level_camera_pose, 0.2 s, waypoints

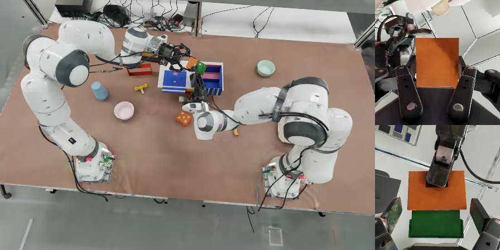R 56 841 673, -13 -33 94, -37 -86 -35, 85. L 37 838 698, 90 14 -41, 43 -49 76, 54. Camera 1190, 2 92 40, 100 -2 0
R514710418487467594463414465085 L509709424590514459543451576054

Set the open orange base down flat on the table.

R514711418488467593463414464085 L509709424590514459543451576014
